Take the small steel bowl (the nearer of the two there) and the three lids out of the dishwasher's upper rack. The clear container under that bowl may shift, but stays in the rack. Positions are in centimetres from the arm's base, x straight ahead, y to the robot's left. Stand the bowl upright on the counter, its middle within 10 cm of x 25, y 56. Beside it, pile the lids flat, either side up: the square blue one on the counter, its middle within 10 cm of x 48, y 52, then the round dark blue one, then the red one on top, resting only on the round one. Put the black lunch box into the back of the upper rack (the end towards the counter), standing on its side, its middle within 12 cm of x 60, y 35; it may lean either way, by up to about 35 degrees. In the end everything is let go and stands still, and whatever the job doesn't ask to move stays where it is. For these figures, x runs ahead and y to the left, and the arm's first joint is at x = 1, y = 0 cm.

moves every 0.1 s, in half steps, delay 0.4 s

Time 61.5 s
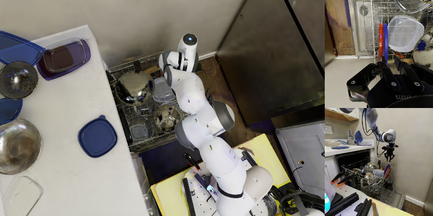C578 R525829377492600497406492468029e538702277

R498518494500498500508
R498538494498498501508
R498540494498498501506
R499552496
R498554501
R498554507
R498546510
R496540514
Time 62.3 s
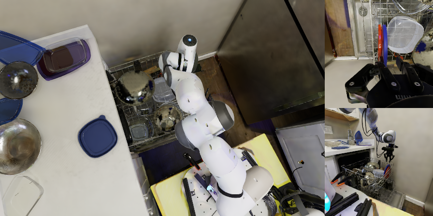C578 R525832375492600496405491469037e538703277

R494536515
R494534515
R496534514
R496536514
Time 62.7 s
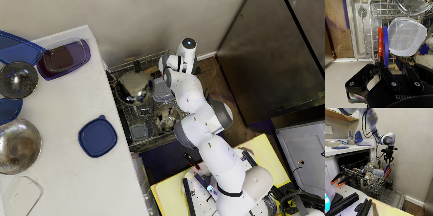C578 R525837374492600495405491469036e538706278

R496534514
R496528514
R496524514
R496518514
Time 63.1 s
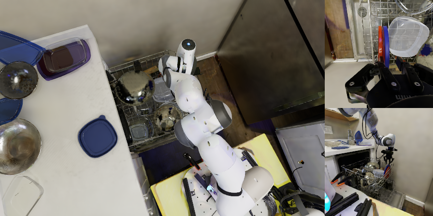C578 R525840374492600495405491469036e538707279

R496516514
R496516514
R497516513
R499516511
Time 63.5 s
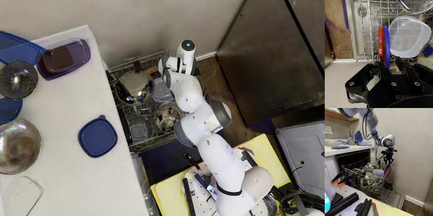C578 R525841374492600495405491469036e538709279

R501512507
R499508506
hold
hold
